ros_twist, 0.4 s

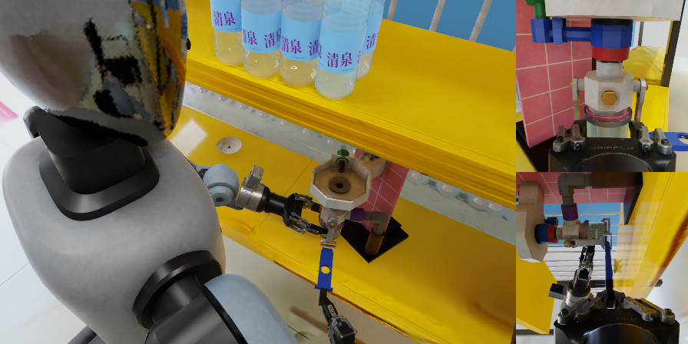R 321 -104 69, 32 95 1, -1 1 -100, 10. L 462 30 100, 64 -72 -29, -75 -66 1, 60. Camera -61 -361 924, 42 56 -71, 80 -60 0

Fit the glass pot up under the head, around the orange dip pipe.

right_twist: {linear: {x: 0.000, y: 0.000, z: 0.000}, angular: {x: 0.00, y: 0.00, z: 0.00}}
right_gripper: {position: 0.000}
left_twist: {linear: {x: 0.001, y: 0.000, z: 0.012}, angular: {x: 0.00, y: 0.00, z: 0.00}}
left_gripper: {position: 0.049}
